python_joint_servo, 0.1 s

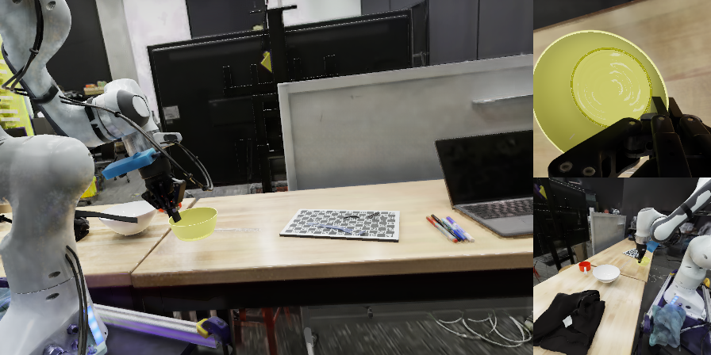R joints 9 -31 -12 -170 -30 138 20, 310 -51 100, 1 -24 -97, 0 97 -24, 5. Camera -376 -596 375, 90 37 -23, 36 -93 -11
arm.servo_j([0.149, -0.538, -0.216, -2.970, -0.519, 2.402, 0.357])
arm.gripper.move(0.005)

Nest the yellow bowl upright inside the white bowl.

arm.servo_j([0.253, -0.489, -0.146, -2.870, -0.414, 2.317, 0.418])
arm.gripper.move(0.000)
